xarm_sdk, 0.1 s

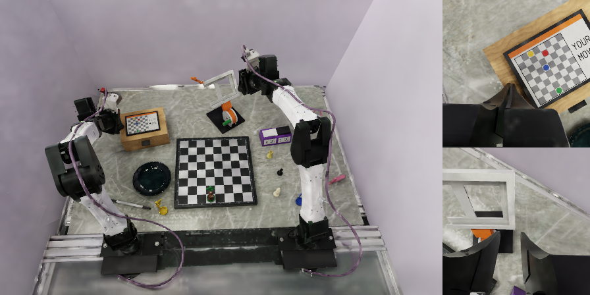R 595 -115 182, 72 47 -51, 53 -85 -2, 32. L 464 399 97, 74 -25 -63, -32 -95 0, 0. Camera -173 22 953, 52 -4 -86, -4 -100 2
right.set_servo_cartesian([595.4, -114.9, 182.3, -177.2, -59.3, 29.6])
right.set_gripper_position(318)
left.set_servo_cartesian([463.8, 399.3, 96.8, 179.9, -50.8, -18.3])
left.set_gripper_position(0)

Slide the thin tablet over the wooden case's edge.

right.set_servo_cartesian([595.5, -114.9, 182.1, -177.3, -59.3, 29.6])
right.set_gripper_position(319)
left.set_servo_cartesian([462.3, 397.5, 93.2, 180.0, -49.8, -18.2])
